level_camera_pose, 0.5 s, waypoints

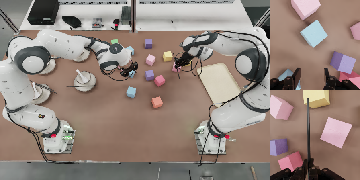R 328 994 709, -39 92 -3, 92 39 8, 6. L -18 978 636, 25 96 16, 82 -29 49, 49. Camera 1119, 0 89 45, 100 0 0
R582749427461592497592539508006 L496745409525596516582471549049

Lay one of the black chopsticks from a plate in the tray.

R606749421472596495595529514000 L482743407517597517568476570050
